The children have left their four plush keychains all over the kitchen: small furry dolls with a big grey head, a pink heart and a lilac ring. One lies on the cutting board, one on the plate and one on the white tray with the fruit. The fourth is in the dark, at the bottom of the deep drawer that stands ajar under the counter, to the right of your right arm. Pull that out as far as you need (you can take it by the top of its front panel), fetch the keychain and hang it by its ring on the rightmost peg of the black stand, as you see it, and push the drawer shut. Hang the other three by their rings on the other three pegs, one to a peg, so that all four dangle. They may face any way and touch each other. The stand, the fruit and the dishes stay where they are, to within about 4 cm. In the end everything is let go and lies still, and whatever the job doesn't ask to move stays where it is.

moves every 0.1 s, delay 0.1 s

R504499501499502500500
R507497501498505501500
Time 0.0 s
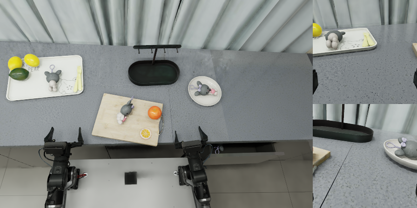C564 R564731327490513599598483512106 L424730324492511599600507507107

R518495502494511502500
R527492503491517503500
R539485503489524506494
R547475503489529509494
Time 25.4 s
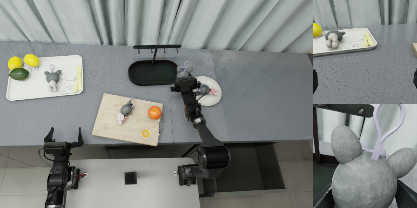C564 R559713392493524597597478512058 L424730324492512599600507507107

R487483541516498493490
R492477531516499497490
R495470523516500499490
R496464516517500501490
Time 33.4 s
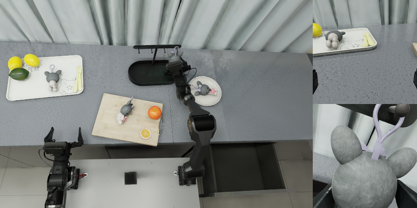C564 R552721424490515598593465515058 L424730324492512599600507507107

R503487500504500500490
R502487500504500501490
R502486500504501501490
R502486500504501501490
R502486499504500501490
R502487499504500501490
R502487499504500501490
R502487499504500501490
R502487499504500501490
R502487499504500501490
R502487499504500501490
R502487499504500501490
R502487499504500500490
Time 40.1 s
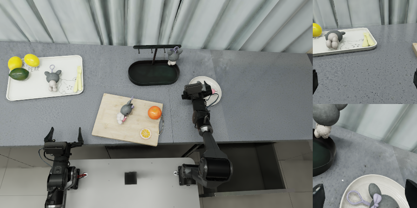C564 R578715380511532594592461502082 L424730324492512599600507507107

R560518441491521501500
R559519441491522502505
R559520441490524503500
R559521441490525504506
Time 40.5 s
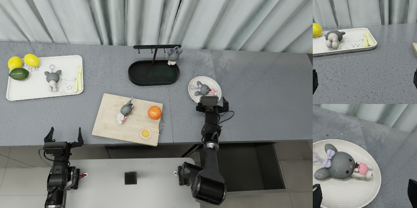C564 R599716361533537587590460482088 L424730324492512599600507507107

R558522441489526506500
R559523442488527507505
R561524443488527509500
R561523444489527511505
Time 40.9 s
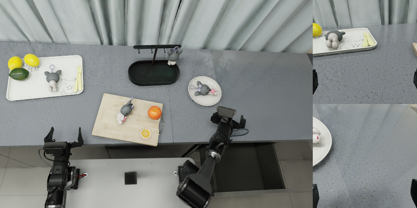C564 R619719341556545569582461459094 L424730324492512599600507507107

R561522444490526513500
R554527441491526516500
R548531436491525518500
R538534431493525519500
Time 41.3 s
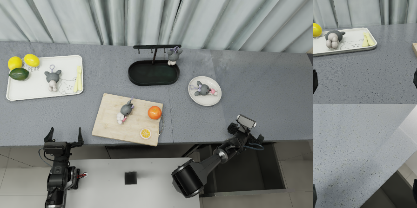C564 R638721321570555545569463438098 L424730324492512599600507507107

R530535427495524520500
R517537424497524521505
R508538424499523522505
R496540425502523523500
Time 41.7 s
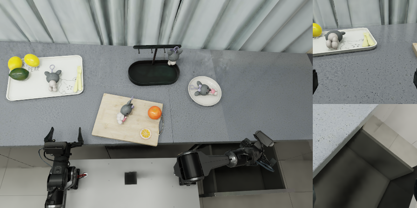C564 R648726299571567523555468423101 L424730324492512599600507507107

R488541426505523523500
R485542427508523524500
R487543428510523524500
R488543429513521523500
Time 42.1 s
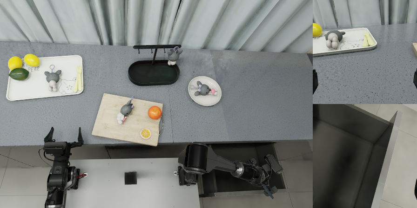C564 R648735269560580503533478408103 L424730324492512599600507507107

R488543430516520522500
R489548436520517521500
R491552443522514520500
R491561461525508520500
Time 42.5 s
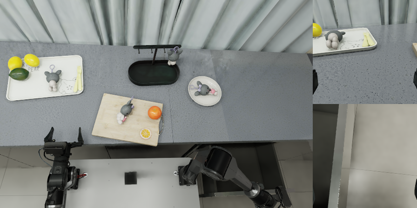C564 R647745242544590498511493401103 L424730324492512599600507507107

R490567476528504520500
R488572499531499519500
R487573514533496519500
R489571526532494517500
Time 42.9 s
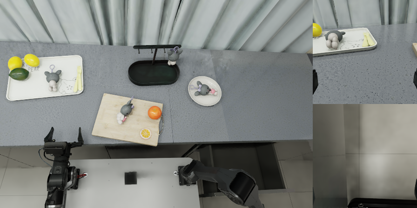C564 R647766227528595514503513401103 L424730324492512599600507507107

R490567531532493516500
R490562533531493514500
R489558534531494512500
R488546542529494510500
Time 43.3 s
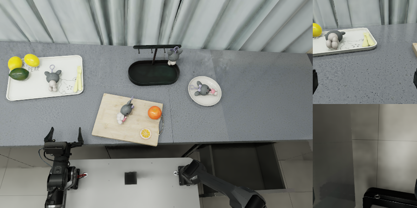C564 R648790229513593535503535406103 L424730324492512599600507507107

R488535550527495508500
R488517554522496506500
R488503555519497505500
R488495555516497504500
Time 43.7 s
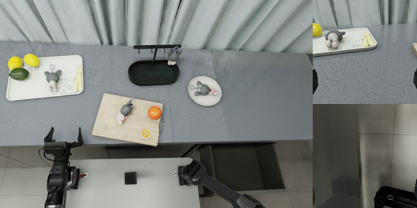C564 R647803235508588547502546411103 L424730324492512599600507507107

R487493555515497504500
R487490555514497505500
R487488556514497505500
R486487567516499508500
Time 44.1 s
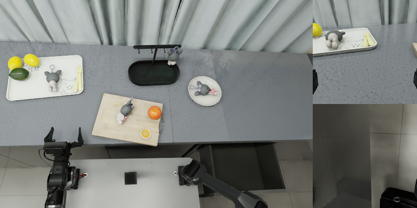C564 R647805243508588547503547412103 L424730324492512599600507507107

R484488585520501512500
R482488602523501516500
R480487614525501519500
R477486618525500520500
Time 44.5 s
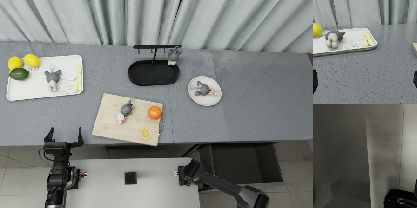C564 R648805253507589545498545411102 L424730324492512599600507507107

R476485616523499520500
R475484610520498519500
R475483604517498518500
R474483598515497517500
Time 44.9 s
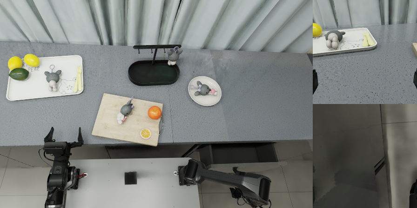C564 R648805280498586551491550414103 L424730324492512599600507507107

R473483594514497516500
R472484586513497514500
R472484577513497514500
R471484565513497513500
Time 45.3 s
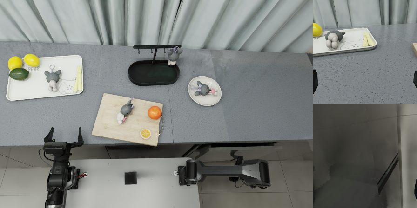C564 R647805301493586550490550414103 L424730324492512599600507507107

R471485555513497512500
R472486548512497511500
R472486544512497511500
R472487541512497511500
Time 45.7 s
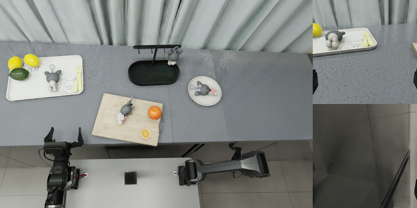C564 R647805312491586551489550414103 L424730324492512599600507507107

R472487538512497511500
R471486537512497511500
R470485536513496512500
R469485536514496512500
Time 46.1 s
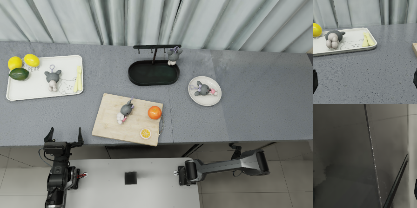C564 R647805313493587549489548413102 L424730324492512599600507507107

R468484537514495512500
R468484537514495512500
R468484536514496512500
R468484536514495512500
R468484537514495512500
R468484537514495512500
